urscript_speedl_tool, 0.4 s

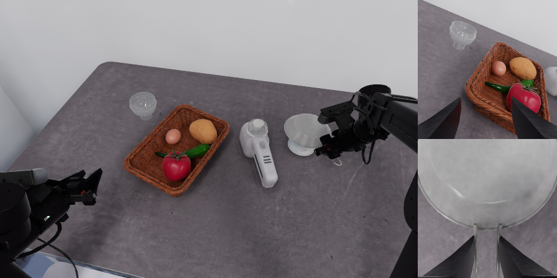R 321 554 447, -15 91 37, 92 0 38, 23. L -253 466 309, 32 31 89, 90 -39 -19, 45. Camera 631, 0 75 66, 100 0 0

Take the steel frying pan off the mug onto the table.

speedl(in_tool([0.034, -0.006, -0.079, 0.03, 0.03, 0.03]), a=5) # right
rq_move(255) # right
speedl(in_tool([-0.017, 0.096, 0.014, -0.25, -0.16, -0.27]), a=5) # left
rq_move(127) # left
